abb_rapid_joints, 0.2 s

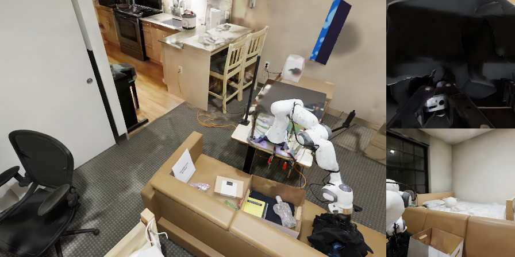R joints 42 76 9 -73 -24 174 96, 495 611 155, 25 35 -90, 43 80 43, 52. Camera 1578 46 1680, -65 -36 -66, -48 87 0
MoveAbsJ [42.4,76.3,8.7,-72.6,-24.0,173.6,96.0], vmax, fine, tool0;
g_MoveTo 51.8;

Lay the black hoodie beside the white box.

MoveAbsJ [41.6,78.1,9.2,-71.5,-23.9,174.3,95.5], vmax, fine, tool0;
g_MoveTo 12.1;
